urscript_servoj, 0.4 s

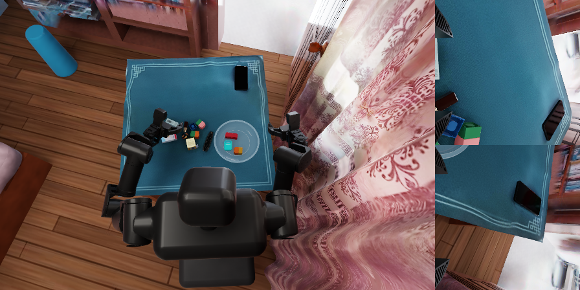R joints -1 -8 -16 -133 34 70 64, 472 -339 120, 77 21 -60, 26 -97 0, 94. L joints -11 32 -9 -123 28 68 -11, 518 178 74, 67 -39 -63, -51 -86 -1, 87. Camera -26 -27 1259, 32 -1 -95, -4 -100 -1
servoj([-0.0182, -0.1350, -0.2722, -2.3171, 0.5989, 1.2281, 1.1113]) # right
rq_move(0) # right
servoj([-0.1847, 0.5525, -0.1643, -2.1429, 0.4838, 1.1790, -0.1855]) # left
rq_move(20) # left

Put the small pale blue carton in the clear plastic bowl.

servoj([-0.1753, 0.5460, -0.1398, -2.1183, 0.4795, 1.1563, -0.1778]) # left
rq_move(21) # left
